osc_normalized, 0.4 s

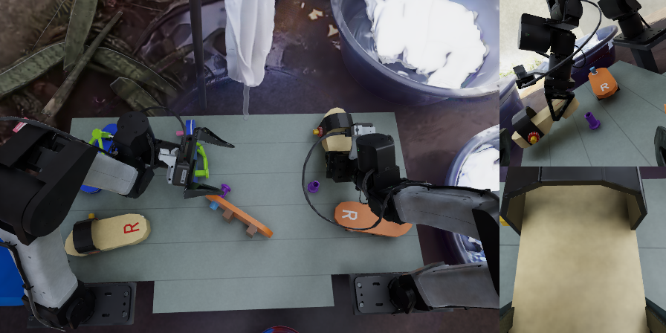R 322 -251 143, 65 10 -75, 6 -100 -8, 70. L 259 38 250, -27 -96 -2, -84 24 -48, 97. Camera 55 3 883, 31 -3 -95, -3 -100 2

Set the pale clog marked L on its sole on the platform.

[-0.034, -0.075, -0.088, -0.042, -0.029, -0.049, 0.40, 0.000, 0.000, 0.000, 0.000, 0.000, 0.000, -1.00]
